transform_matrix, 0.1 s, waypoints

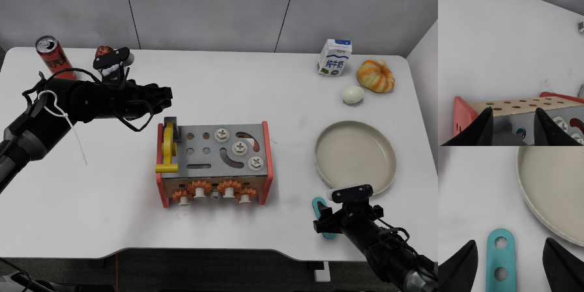R 219 -279 70, 63 12 -77, 26 -97 6, 51. L 363 110 243, 46 -43 -78, 1 -87 49, 31. Camera -2 -5 851, 41 -1 -91, 3 -100 3
right matrix: 0.734 0.255 0.629 0.219 0.232 -0.965 0.120 -0.279 0.638 0.057 -0.768 0.070; gripper: 0.051
left matrix: 0.887 0.007 0.462 0.363 0.231 -0.872 -0.431 0.110 0.400 0.489 -0.775 0.243; gripper: 0.031

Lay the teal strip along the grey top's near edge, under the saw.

right matrix: 0.737 0.253 0.627 0.219 0.228 -0.966 0.122 -0.279 0.636 0.054 -0.770 0.070; gripper: 0.052
left matrix: 0.841 -0.070 0.537 0.346 0.154 -0.920 -0.360 0.155 0.519 0.385 -0.763 0.245; gripper: 0.032
